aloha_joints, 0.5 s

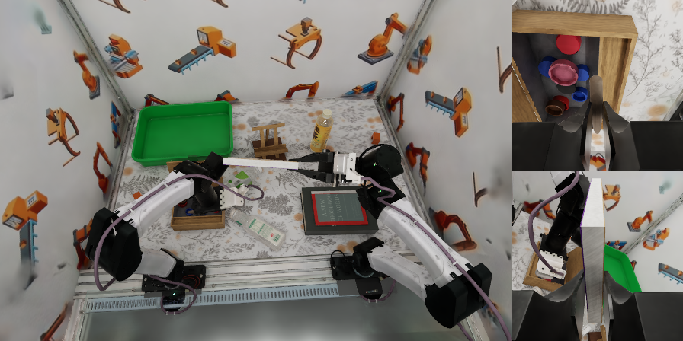R joints 23 48 41 27 -64 -17, 180 -73 362, 4 99 14, 81 -12 57, 17. L joints -35 78 57 -64 0 55, 193 200 91, 5 -8 -100, -100 -3 -5, 11. Camera -193 27 950, 52 -1 -85, -5 -100 -2
[-0.608, 1.366, 0.991, -1.110, 0.005, 0.956, 0.11, 0.402, 0.835, 0.717, 0.464, -1.118, -0.291, 0.17]

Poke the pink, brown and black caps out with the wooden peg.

[-0.615, 1.382, 0.934, -1.110, -0.036, 0.986, 0.04, 0.402, 0.835, 0.717, 0.460, -1.118, -0.291, 0.00]
